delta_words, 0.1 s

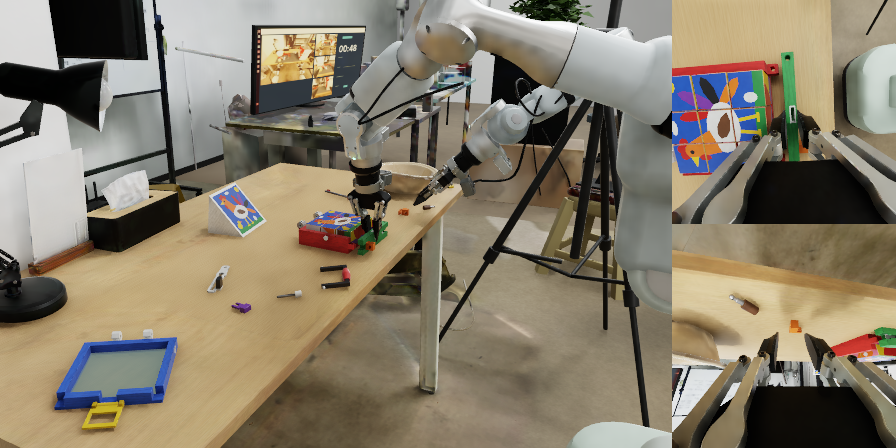R 216 442 1433, -67 71 20, -27 1 -96, 39. L 83 460 1214, 11 97 22, 89 1 -46, 14. Camera 484, 0 33 94, 100 0 0

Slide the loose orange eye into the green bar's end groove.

R left 10 down 9 away 1 cw 3 close 1 L right 0 tipaway 0 close 14
